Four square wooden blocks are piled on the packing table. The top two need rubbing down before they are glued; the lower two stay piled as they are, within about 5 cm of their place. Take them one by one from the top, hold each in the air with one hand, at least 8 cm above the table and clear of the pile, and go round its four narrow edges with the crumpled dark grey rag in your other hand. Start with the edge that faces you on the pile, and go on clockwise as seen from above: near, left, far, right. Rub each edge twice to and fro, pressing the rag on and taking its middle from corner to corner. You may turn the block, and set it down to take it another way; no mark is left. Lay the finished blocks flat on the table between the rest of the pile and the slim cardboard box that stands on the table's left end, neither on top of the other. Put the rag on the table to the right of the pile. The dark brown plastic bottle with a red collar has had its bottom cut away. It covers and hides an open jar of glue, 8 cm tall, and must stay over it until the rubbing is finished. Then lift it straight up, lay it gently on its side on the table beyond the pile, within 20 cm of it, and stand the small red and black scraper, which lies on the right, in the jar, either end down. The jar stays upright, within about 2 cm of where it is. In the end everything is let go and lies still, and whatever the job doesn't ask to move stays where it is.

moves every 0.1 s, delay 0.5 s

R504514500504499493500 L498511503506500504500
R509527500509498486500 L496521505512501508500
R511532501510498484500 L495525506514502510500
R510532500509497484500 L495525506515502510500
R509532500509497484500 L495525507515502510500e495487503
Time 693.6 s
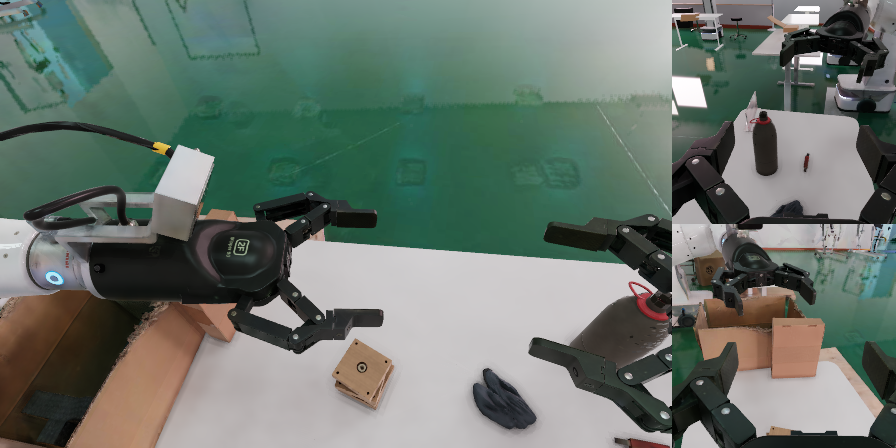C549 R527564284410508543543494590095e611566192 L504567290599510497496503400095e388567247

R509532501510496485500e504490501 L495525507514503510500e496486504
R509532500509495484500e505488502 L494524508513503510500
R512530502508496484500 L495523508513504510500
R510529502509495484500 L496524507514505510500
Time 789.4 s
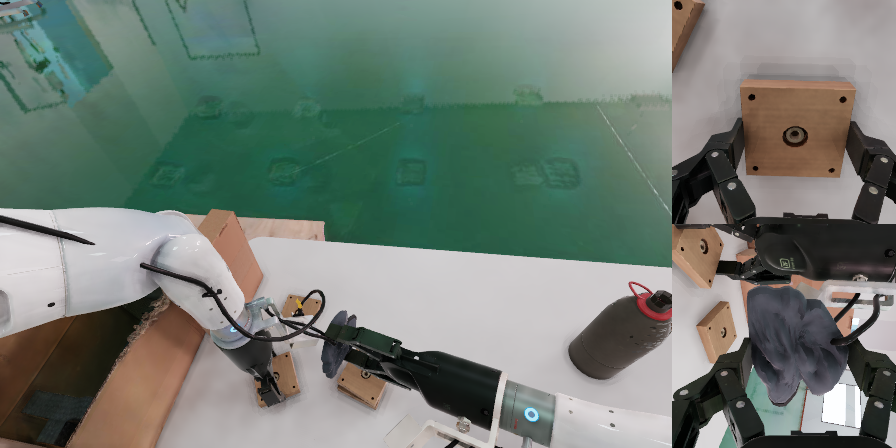C549 R482638304413522544480402510073e583589214 L448680302502600498532498405079e416544277

L492501504
L494501503
L496501502
L498496500501501500500
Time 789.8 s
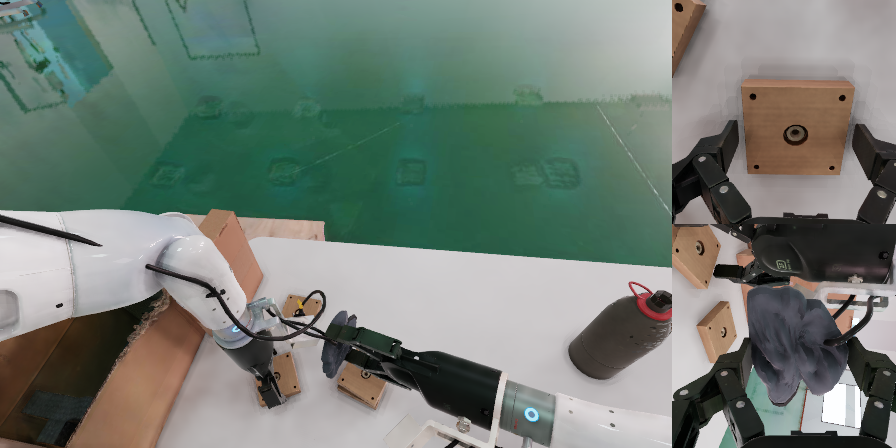C549 R482639304413522544480402510073e583589214 L448681303501600499531498405092e417545277

L500493498500502500500
L501491501500502500500
L501492500500502500500
L502492499
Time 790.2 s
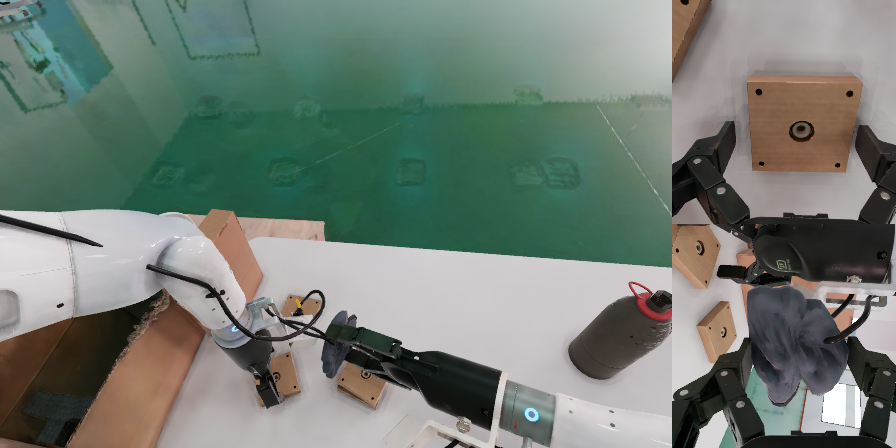C549 R482639304413522544480402510073e583589214 L447681304500600499531499405094e417545277

L501492500501502500500
L500493501
L499496501500523500500
L499498501500544500500
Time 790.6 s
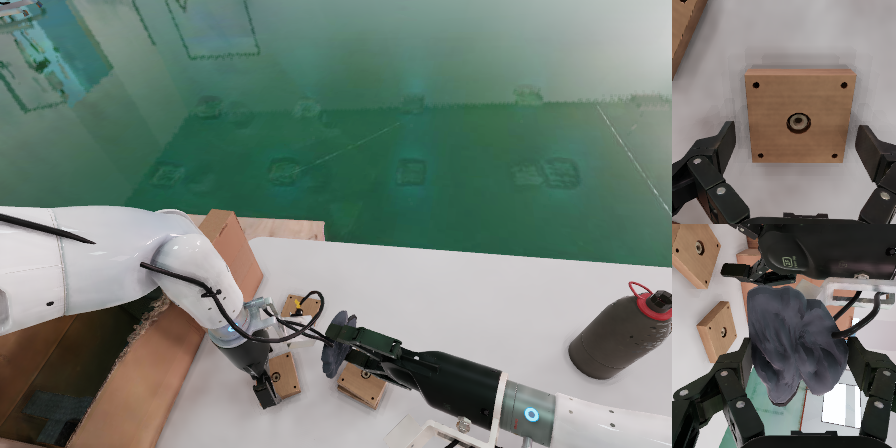C549 R482639304413522544480402510073e583589214 L447679303500600499529499404094e416543277

L501499501500547500500
L500500500500548500500
L500500500500549500500e495507497
L500500500500548500500e495507497
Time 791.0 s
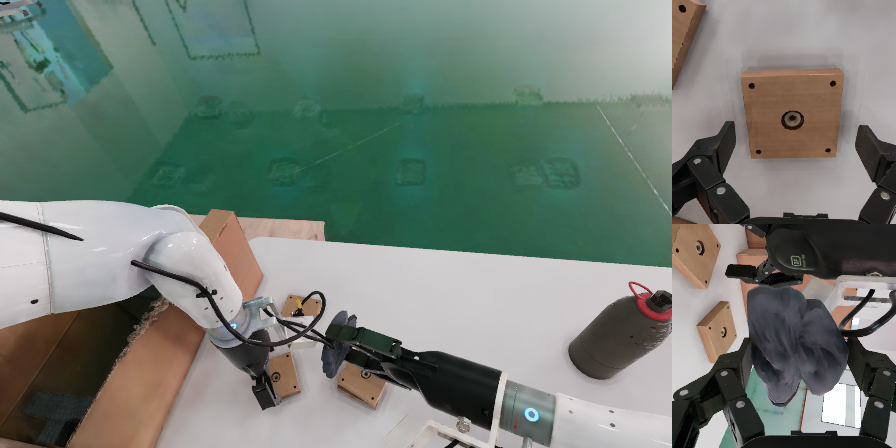C549 R482639304413522544480402510073e583589214 L447676302500600500519500402094e415541277

L499500500500548500500
L499500500500548500500
L499500500500526500500
L500500500500504500500
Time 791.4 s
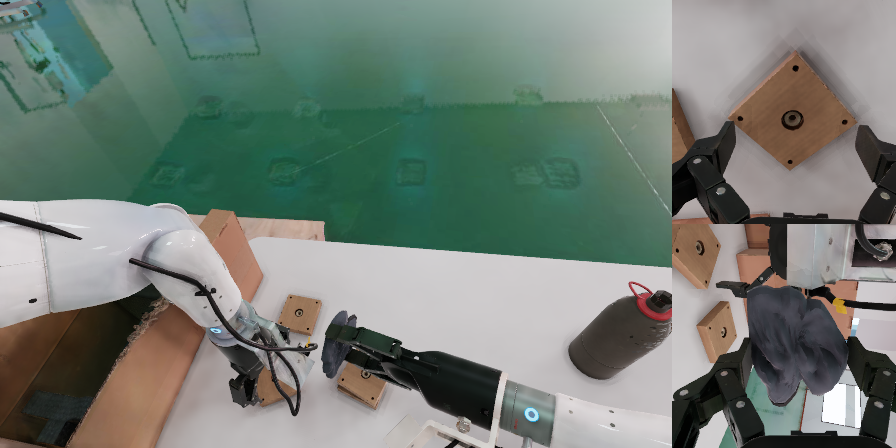C549 R482639304413522544480402510073e583589214 L447676302499600500448500415094e415542276

hold
hold
L501509500
L503518500
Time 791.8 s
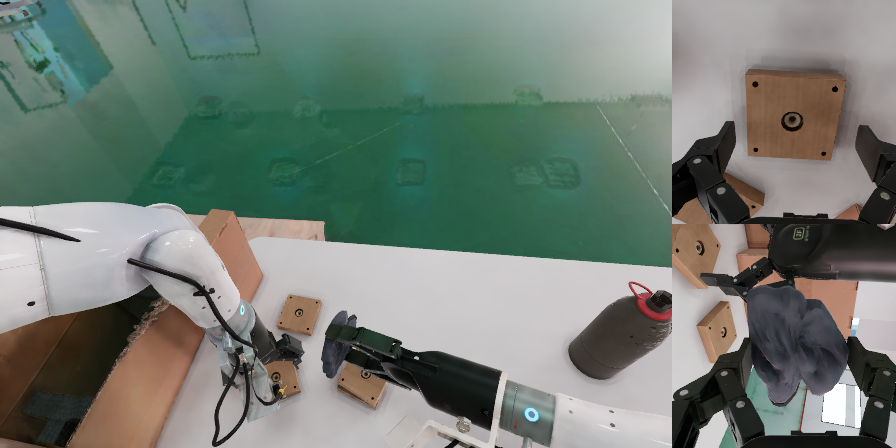C549 R482639304413522544480402510073e583589214 L447676303499600500406499467094e413543276

L503515499
L503508500
L501504501500500500460
L501502501500500500460
L501500501500500499460
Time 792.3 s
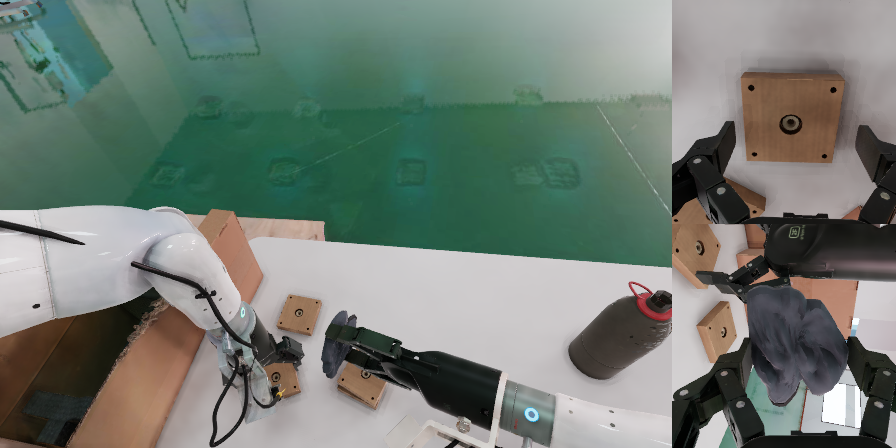C549 R482639304413522544480402510073e583589214 L447678302499600500405499468094e414544276

L501500501500500499460
L501500500500499500460
L501500500500500500460
L502485500499495498490
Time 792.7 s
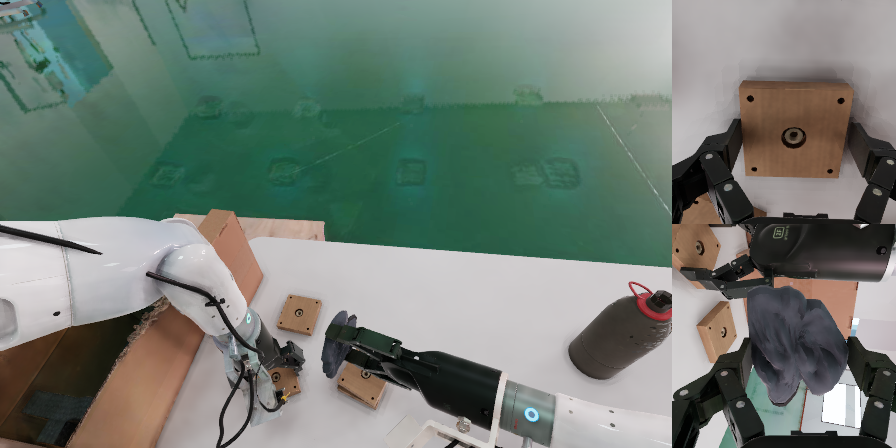C549 R482639304413522544480402510073e583589214 L447681302499600500405499468081e415547276

L504469500499489497490
L505466503499484497490
L506471502497482496490
L507473501496482496490
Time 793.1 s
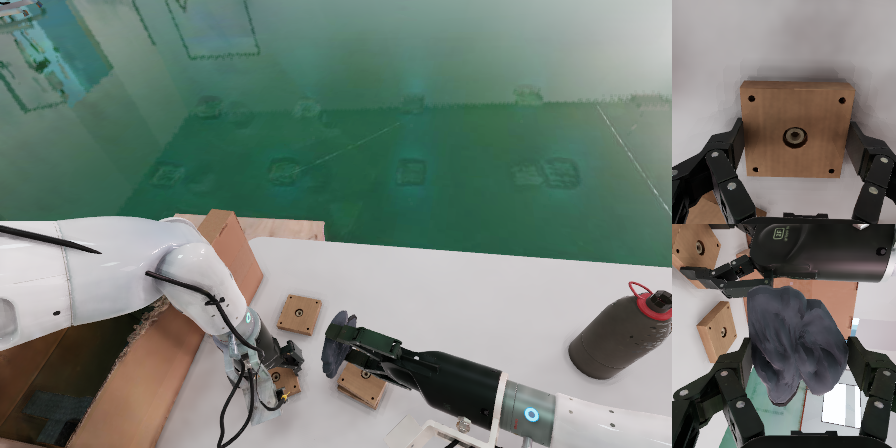C549 R482639304413522544480402510073e583589214 L447681302500600500405500468079e415546276

L508472502497482496490
L511472502497482496490
L511471501496482496490
L514470501495482496490
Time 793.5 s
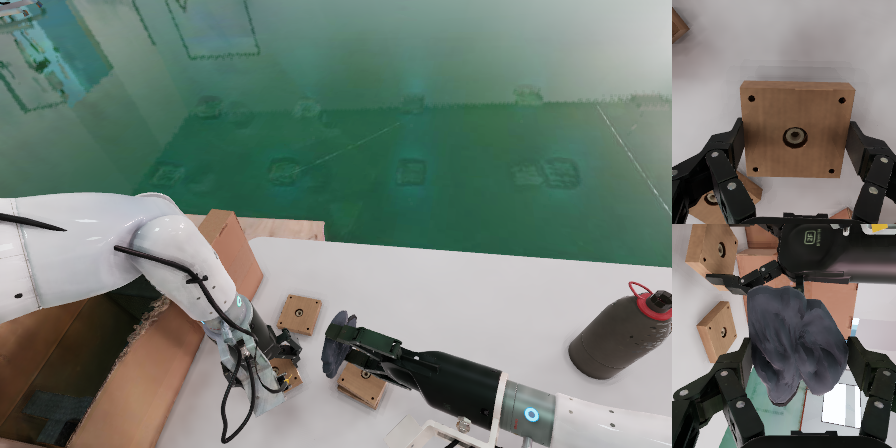C549 R482639304413522544480402510073e583589214 L449671302504600498412502452079e412541275

L515469502495482497490
L518468501495482497490
L520468501495483497490e503490501
L511481501497490498490
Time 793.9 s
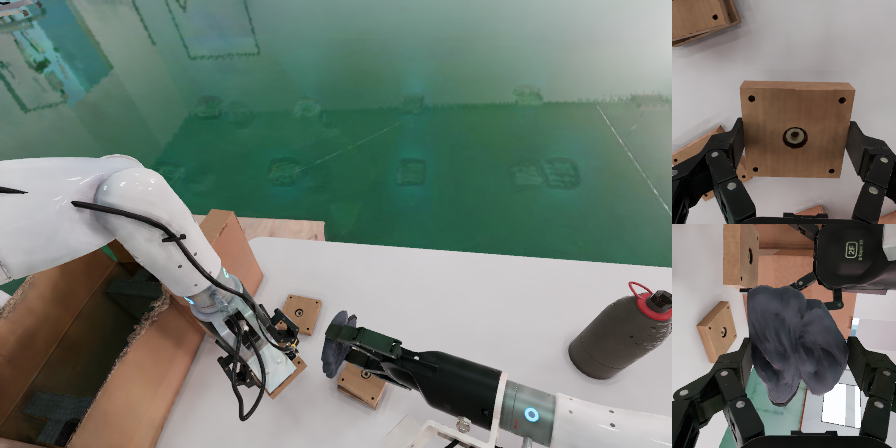C549 R482639304413522544480402510073e583589214 L453661302511599494428504430079e410536275

L504493501
hold
hold
hold
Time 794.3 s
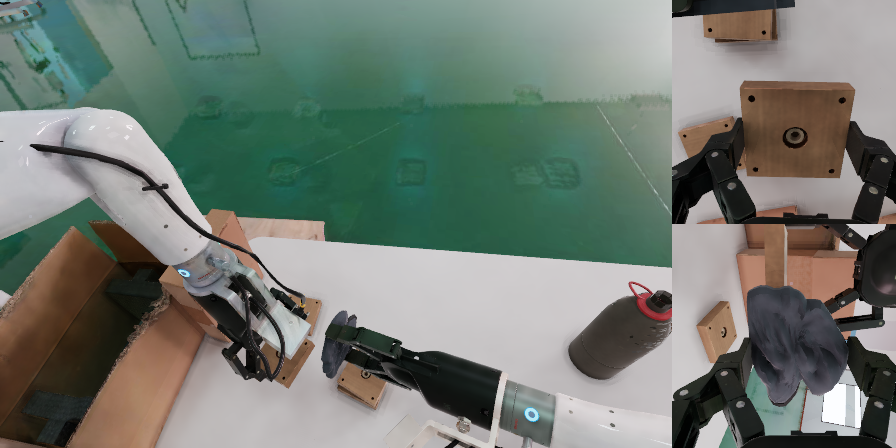C549 R482639304413522544480402510073e583589214 L460648302517598490450500413079e410531275

hold
hold
hold
hold
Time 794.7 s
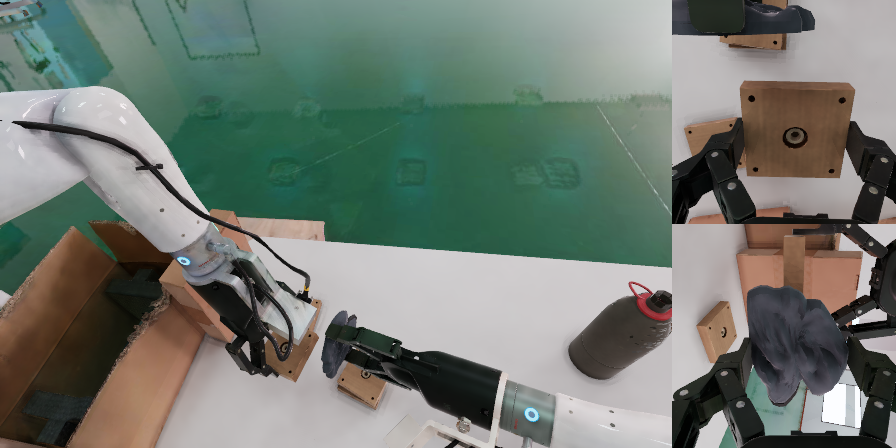C549 R482639304413522544480402510073e582589215 L462645302519598490455499411079e411531275

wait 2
R487503506
R473506513
R475503510
R486501506
R492504505
R491501500
R493500495
R490500483 L503500498
R485500473 L503500499
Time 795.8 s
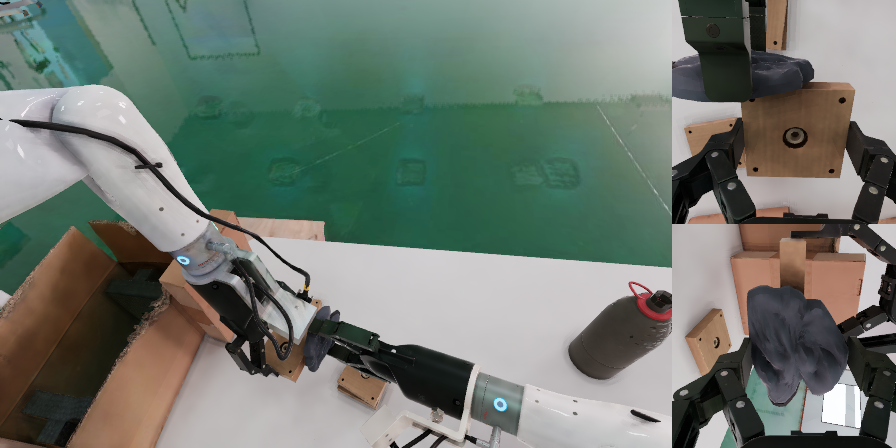C549 R474640307413521544481402510073e577591218 L462645302519598490455499411079e411531275

R480500464 L503500500
R479500463 L503500500
R482500469 L503500500
R483500470 L503499500
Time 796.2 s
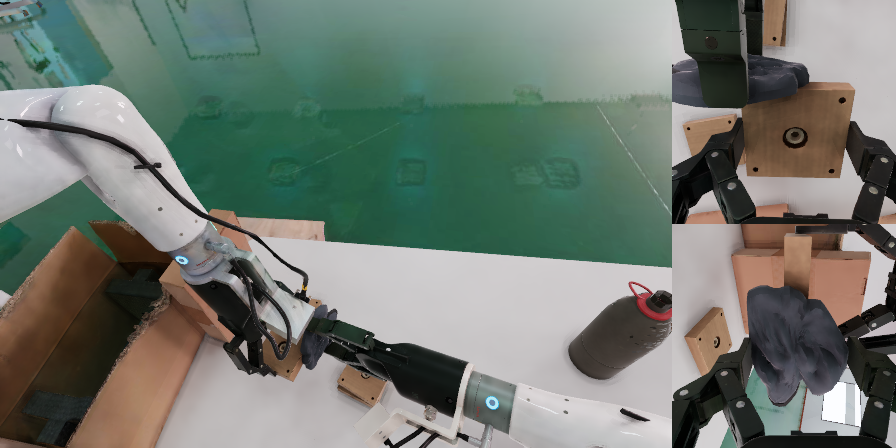C549 R473641308414522545480402510073e577592217 L461645302518598490455499411079e411531275

R481499468 L503499500
R492500490 L503499501
R505499515 L502499501
R506498518 L502499500
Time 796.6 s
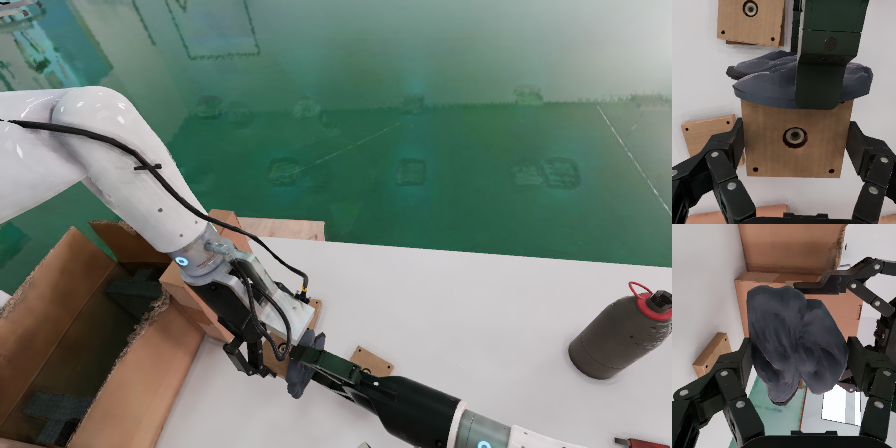C549 R467641296414522546480402510073e581594208 L461645302518598490455499411079e411531275

R508497523 L501500496
R510497528 L500500496
R515496537 L500500495
R506495523 L500500494
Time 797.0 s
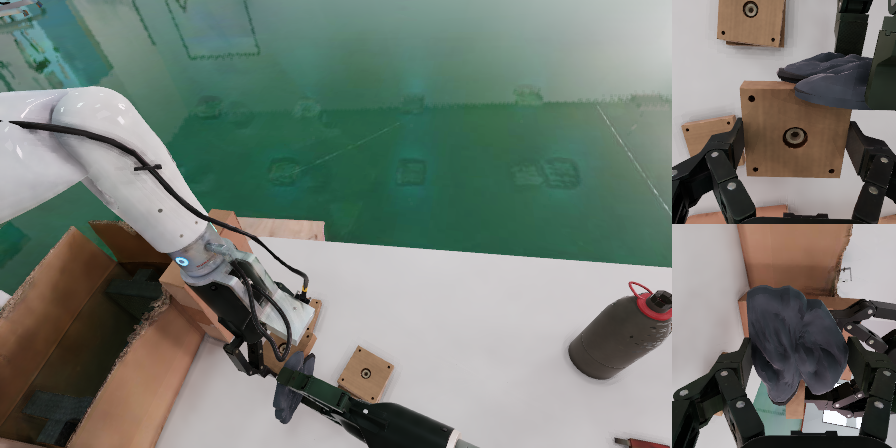C549 R465641290413522544480402510073e582595204 L461645303519598490455500411079e411531275

R505494522 L499501495
R510495529 L499501495
R508494525 L500500495
R492494496 L499501495
